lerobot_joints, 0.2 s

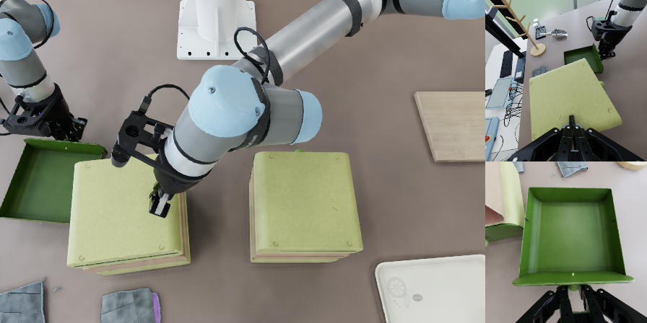R joints 38 -87 105 -66 104 71, 447 -389 56, 21 -3 -98, -13 -99 0, 24. L joints -46 -163 -47 -127 -129 31, 663 -118 242, 5 -45 -89, -96 22 -16, 0. Camera 850 8 806, -41 6 -91, 5 100 4
{"right_j1.pos": 38.2, "right_j2.pos": -87.0, "right_j3.pos": 105.2, "right_j4.pos": -66.1, "right_j5.pos": 103.9, "right_j6.pos": 70.5, "right_grip.pos": 28, "left_j1.pos": -46.5, "left_j2.pos": -163.2, "left_j3.pos": -47.4, "left_j4.pos": -127.2, "left_j5.pos": -128.9, "left_j6.pos": 30.8, "left_grip.pos": 1}

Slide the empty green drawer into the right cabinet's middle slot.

{"right_j1.pos": 31.2, "right_j2.pos": -97.5, "right_j3.pos": 118.4, "right_j4.pos": -67.3, "right_j5.pos": 99.3, "right_j6.pos": 73.9, "right_grip.pos": 0, "left_j1.pos": -46.5, "left_j2.pos": -163.2, "left_j3.pos": -47.4, "left_j4.pos": -127.2, "left_j5.pos": -128.9, "left_j6.pos": 30.8, "left_grip.pos": 1}
